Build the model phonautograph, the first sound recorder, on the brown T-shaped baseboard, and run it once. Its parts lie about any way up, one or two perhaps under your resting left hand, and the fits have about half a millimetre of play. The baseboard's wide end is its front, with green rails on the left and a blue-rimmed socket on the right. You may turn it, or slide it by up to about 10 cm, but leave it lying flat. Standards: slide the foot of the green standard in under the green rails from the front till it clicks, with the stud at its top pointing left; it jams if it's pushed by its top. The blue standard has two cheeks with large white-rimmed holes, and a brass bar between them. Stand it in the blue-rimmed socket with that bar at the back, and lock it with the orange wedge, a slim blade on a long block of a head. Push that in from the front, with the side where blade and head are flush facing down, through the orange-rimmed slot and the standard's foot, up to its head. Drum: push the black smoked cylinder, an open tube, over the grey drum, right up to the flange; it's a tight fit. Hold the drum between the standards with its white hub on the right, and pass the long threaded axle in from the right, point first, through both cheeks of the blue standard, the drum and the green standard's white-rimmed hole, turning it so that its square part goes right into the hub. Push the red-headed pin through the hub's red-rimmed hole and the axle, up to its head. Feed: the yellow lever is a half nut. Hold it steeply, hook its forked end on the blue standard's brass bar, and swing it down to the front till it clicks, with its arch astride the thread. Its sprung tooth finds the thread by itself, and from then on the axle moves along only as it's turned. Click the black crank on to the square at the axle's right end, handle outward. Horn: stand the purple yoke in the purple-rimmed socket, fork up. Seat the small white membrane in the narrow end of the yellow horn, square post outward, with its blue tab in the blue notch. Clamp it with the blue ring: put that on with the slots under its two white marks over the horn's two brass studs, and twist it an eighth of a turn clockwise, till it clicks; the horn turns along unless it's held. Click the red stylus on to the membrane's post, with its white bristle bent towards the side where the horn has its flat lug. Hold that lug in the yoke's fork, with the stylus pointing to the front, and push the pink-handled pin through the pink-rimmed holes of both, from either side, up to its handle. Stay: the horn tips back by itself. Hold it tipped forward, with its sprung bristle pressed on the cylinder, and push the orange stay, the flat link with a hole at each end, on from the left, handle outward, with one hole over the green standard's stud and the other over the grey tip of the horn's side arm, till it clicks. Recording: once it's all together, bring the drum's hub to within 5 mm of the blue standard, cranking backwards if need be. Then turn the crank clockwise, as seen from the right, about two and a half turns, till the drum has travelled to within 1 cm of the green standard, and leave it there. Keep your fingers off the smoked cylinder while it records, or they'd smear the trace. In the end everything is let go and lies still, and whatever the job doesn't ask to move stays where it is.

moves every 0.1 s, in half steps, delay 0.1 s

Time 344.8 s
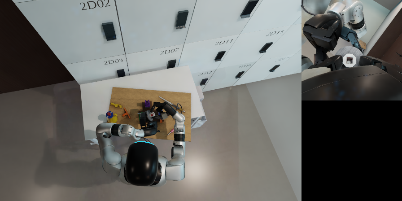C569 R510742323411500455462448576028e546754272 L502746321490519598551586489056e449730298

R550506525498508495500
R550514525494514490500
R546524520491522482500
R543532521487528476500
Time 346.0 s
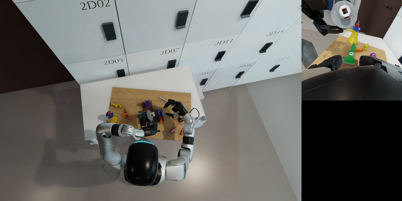C569 R530757333405529492485476596028e555752268 L502746321490518598551585489056e449730298

R546540520485534468496
R546542520485534468500
R548542519485534468500
R548542519485534468500
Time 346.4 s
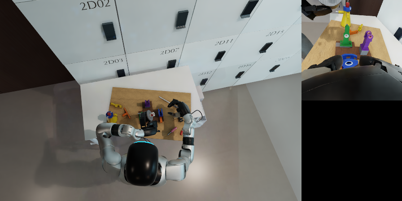C569 R537764336411545506500486599028e556752268 L502746321490518598551585489056e449730298

R548540519487536467500
R548538519487536467500
R548538519485536466500
R548538521485534468500
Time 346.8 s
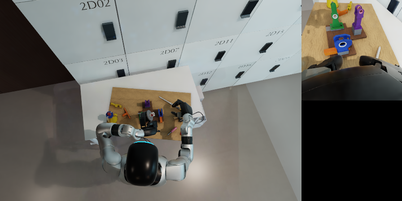C569 R544771339422560518517494598028e555752269 L501746321490518598551585489056e449730298

R548542519485534468500
R549544517485534468500
R538530510489524477500
R534526508491522478500
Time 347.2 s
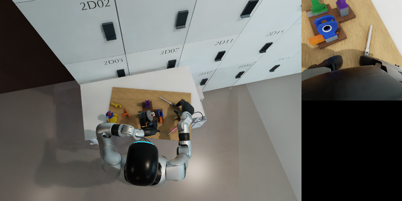C569 R550778343437574524534498594028e553751273 L501746321490518598551585489056e449730298

R531522509493522479500
R532520511493522479500
R528514507494516484500
R524512505494512484500
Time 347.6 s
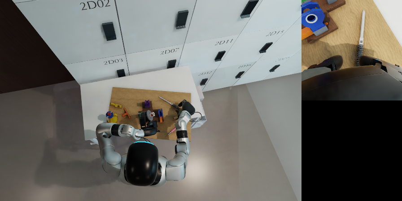C569 R554781344447580527545499590028e551750276 L501746321490518598551585489056e449730298

R520510505495510487500
R519512507495512487500
R522510506495512487500
R522510506496512485500
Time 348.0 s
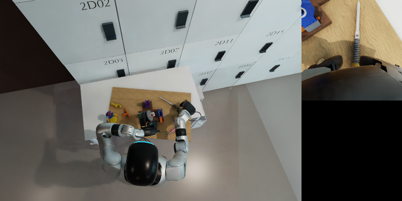C569 R556784345453584528550500587028e550749278 L501746321490518598551585489056e449730298

R522510506496510485500
R516506503497506488500
R514500503498504490500
R510496503501502494500
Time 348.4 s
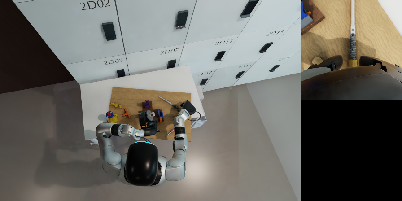C569 R557786346458586528554499584028e548748280 L501746321490518598551585489056e449730298

R508496502501502494500
R505494503
R505494503
R505494503
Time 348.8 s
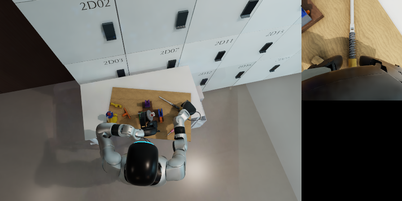C569 R558786346459587528555499584028e548748280 L502746321490518598551585489056e449730298

R504496502
hold
hold
hold
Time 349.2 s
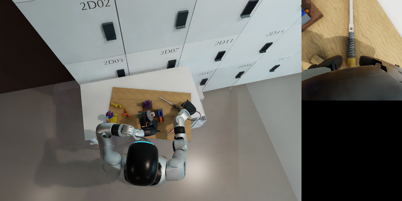C569 R558785346460587528555498584028e548747281 L502746321490518598551585489056e449730298

hold
R496510505
R492518507
R490526506
R492520503
R490518502
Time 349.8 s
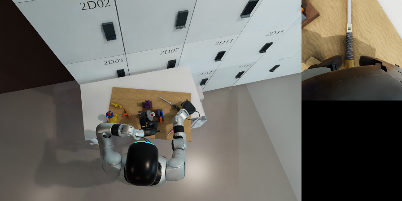C569 R558787347462588529555496584028e546747282 L502746321490518598551585489056e449730298

R488516503
R488520503
R488520503
R488520503
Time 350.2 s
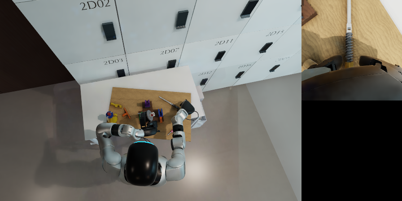C569 R557790348463588529555496584028e545746283 L502746321490518598551585489056e449730298

R488514501
R491510500
R494506499
R492506498
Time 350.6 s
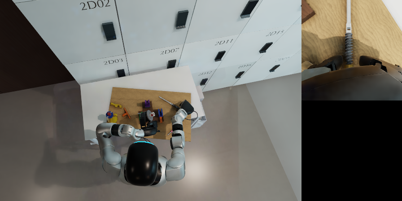C569 R557791348463588529555496584028e544745284 L502746321490518598551585489056e449730298

R492506498
R492506498
R492506498
R494504499
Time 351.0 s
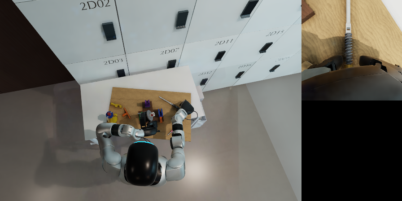C569 R557791348463588529555496583028e544745284 L502746321490518598551585489056e449730298

R494504499
R498490495
R504476491
R512462488
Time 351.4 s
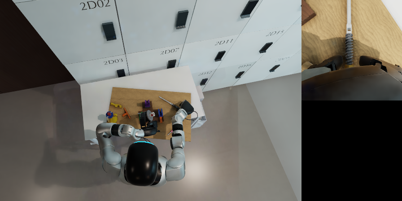C569 R556791348460587528555498583028e545745284 L502746321490518598551585489056e449730298

R519454494500500496500
R520454492501502494500
R520456490
R513472491
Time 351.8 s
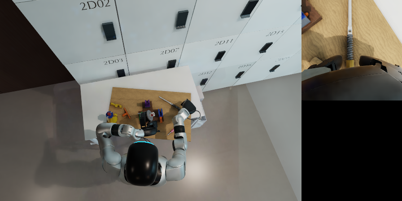C569 R558784347461588528555497584028e548747281 L502746321490518598551585489056e449730298

R509486495
R506498496
R506500496
R506500496
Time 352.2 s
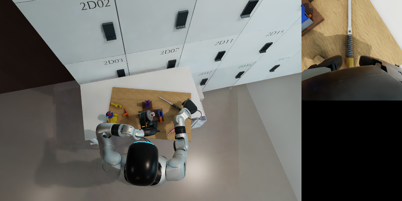C569 R559781346461588529555497584028e549747281 L502746321490518598551585489056e449730298

R508500497
R505500498
R504500497
hold
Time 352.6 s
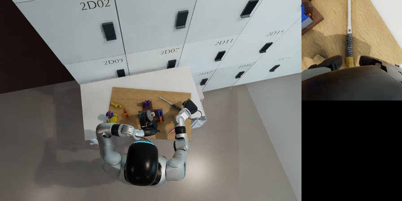C569 R559781346462588529555496583028e549747280 L502746321490518598551585489056e449730298

hold
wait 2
R499506502
R496512503499498502500
R495518502
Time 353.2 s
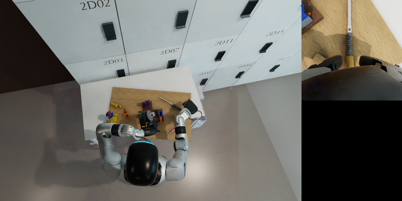C569 R560781346463588528555497583028e549747280 L502746321490518598551585489056e449730298

R489518504
R487516505
R488516503500498504500
R489510504
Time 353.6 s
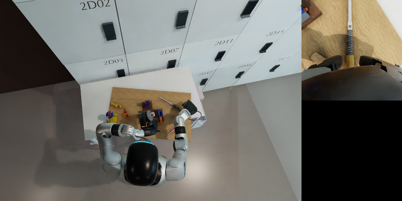C569 R560784345463589528555497584028e549747280 L502746321490518598551585489056e449730298

R491504505
R491500505
R491500505
R491500505
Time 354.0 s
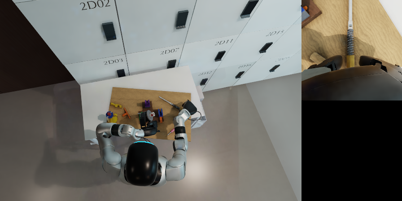C569 R560785345462589527554497584028e548747281 L502746321490518598551585489056e449730298

R491500505
R494498504
R495498502
hold
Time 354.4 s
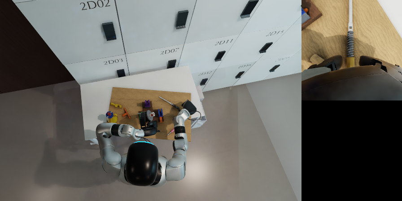C569 R559785346461588527554498584028e548747281 L502746321490518598551585489056e449730298

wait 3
R494512504
R490520506
R492524507
R499518502
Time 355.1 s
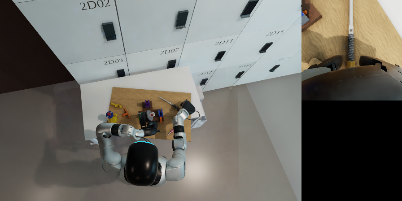C569 R557787347461588528554498584028e547747282 L502746321490518598551585489056e449730298

R499514502
R496514505
R494516504
R494518504
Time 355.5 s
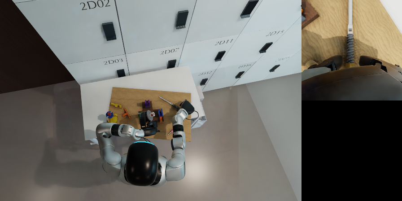C569 R556789348461588528554498584028e545746283 L502746321490518598551585489056e449730298

R496518505
R497512501
R501510498
R501504498
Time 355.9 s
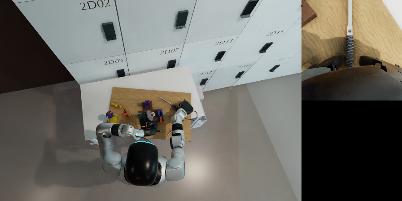C569 R556791349461588528554497584028e544745285 L502746321490518598551585489056e449730298

R502506496
R502504496
R501504498
R500504496
R502504496
R501504498
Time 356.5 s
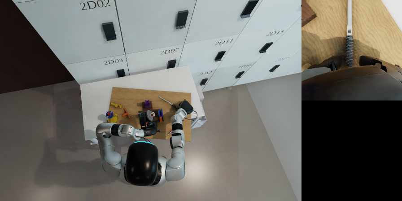C569 R556791349461588528554497584028e544745285 L502746321490518598551585489056e449730298

R499504497
R502504496
R501504498
R501504498
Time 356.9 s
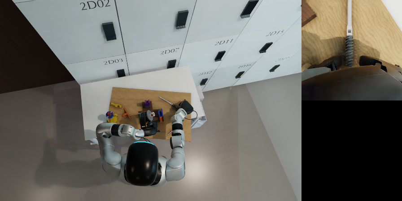C569 R556791349461588528554497584028e544745285 L502746321490518598551585489056e449730298

R502504496499500502473
R502504496500500500473
R499504497500500500477
R502504496500500500482
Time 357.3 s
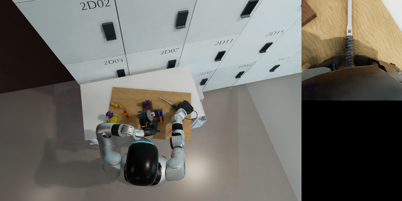C569 R556791349461588528554497584019e544745285 L502746321490518598551585489056e449730298

R502504496500500500486
R502504496500500500486
R502504496498500499487
R502504496
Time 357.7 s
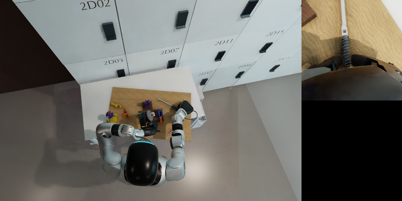C569 R556791349461588528554497584017e544745285 L502746321490518598551585489056e449730298

R502504496
R502504496
R502504496
R502504496
R502504496
R502504496
R502504496
R502504496
R502504496497500501514
R502504496497500501514
R501504498500500500512
R502504496500500500507
R502504496500500500505
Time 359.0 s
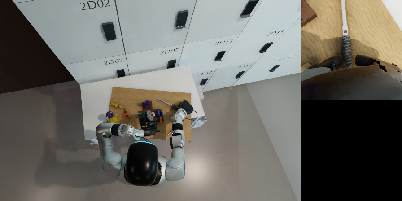C569 R556791349461588528554497584023e544745285 L502746321490518598551585489056e449730298

R502504496
R502504496
R502504496
R502504496
R502504496
R502504496
R502504496
R502504496
R502504496
R502504496
R502504496
R505490494
R511476492
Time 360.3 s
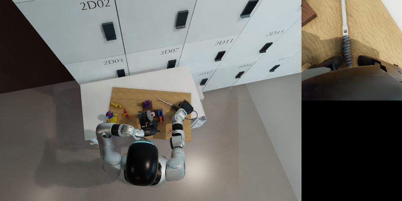C569 R556791349460587528554497584025e545745284 L502746321490518598551585489056e449730298

R513462491
R518450495
R516450494
R516450494
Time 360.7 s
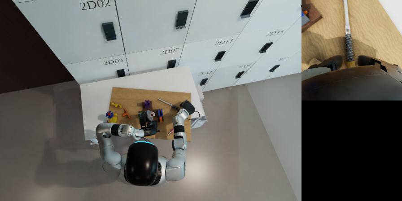C569 R557786347459587527554499584025e547747282 L502746321490518598551585489056e449730298

R512466497
R509482500
R506492501
R506494501
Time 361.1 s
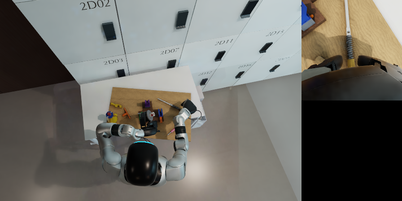C569 R558782346459587527553499585025e549747281 L502746321490518598551585489056e449730298

R508494502
R508492502
R504494500
R504494502
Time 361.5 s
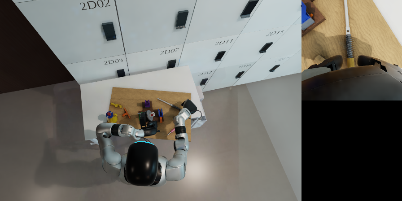C569 R558782346460587527553498584025e550747281 L502746321490518598551585489056e449730298

hold
hold
hold
R500506500500496500500
R498512499500492500500
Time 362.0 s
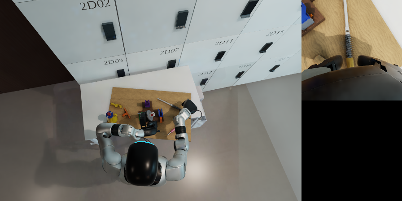C569 R559781346460588528553498584025e550747280 L502746321490518598551585489056e449730298

R497516501500490500500
R496520498499490502500
R495522497499488502500
R496518498499490502500
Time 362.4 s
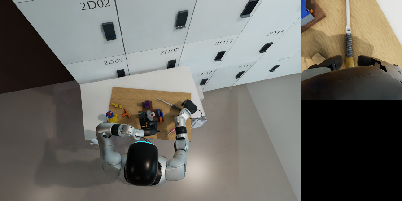C569 R559783346460588525549497587025e550747280 L502746321490518598551585489056e449730298

R496512498499494502500
R496508498
R496504500
R496504498
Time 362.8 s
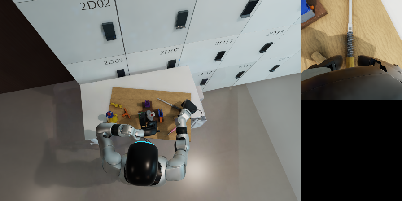C569 R559785346459588523546498589025e550747280 L502746321490518598551585489056e449730298

R496504500
R496502500
hold
hold
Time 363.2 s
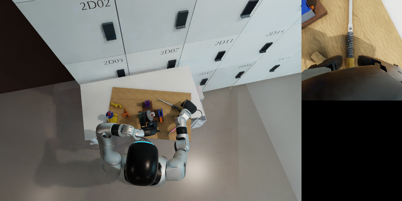C569 R558785346458588523546498589025e550747280 L502746321490518598551585489056e449730298

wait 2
R494510504
R490518506
R490524506
R493514505
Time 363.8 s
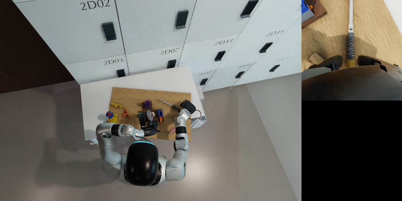C569 R557787346458588523545498589025e549747281 L502746321490518598551585489056e449730298

R494512504
R493510505
R492512507502500501500
R492514507
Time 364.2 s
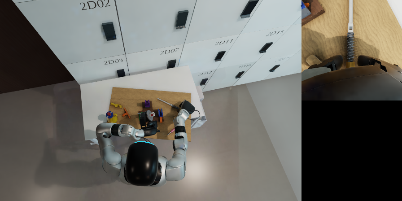C569 R557790347459588523546498589025e548746282 L502746321490518598551585489056e449730298

R492514507
R493508505
R495504502
R494504499
